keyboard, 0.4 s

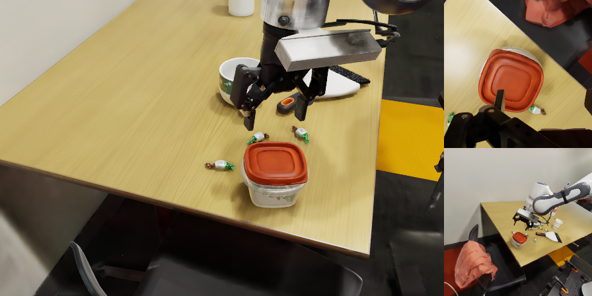R 83 399 534, -6 100 -5, -92 -8 -38, 87. Camera 598, 0 64 77, 100 0 0

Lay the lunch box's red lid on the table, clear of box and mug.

> a15 f30 w21 i1 e9 l2
